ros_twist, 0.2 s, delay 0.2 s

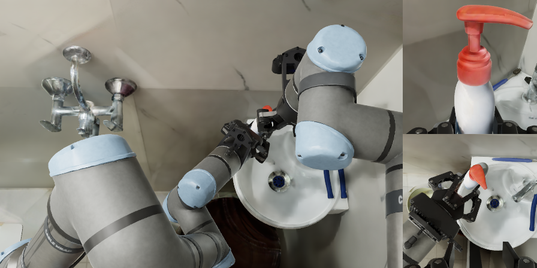R 495 -114 305, 0 0 -100, 26 -97 0, 58. L 582 -90 105, 77 -43 -47, -49 -87 1, 40. Camera 149 35 1051, 38 2 -93, 19 -98 6

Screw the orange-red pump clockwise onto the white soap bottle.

right_twist: {linear: {x: 0.000, y: 0.000, z: 0.000}, angular: {x: 0.00, y: 0.00, z: 0.00}}
right_gripper: {position: 0.058}
left_twist: {linear: {x: -0.005, y: -0.001, z: 0.001}, angular: {x: 0.01, y: 0.01, z: -0.02}}
left_gripper: {position: 0.001}
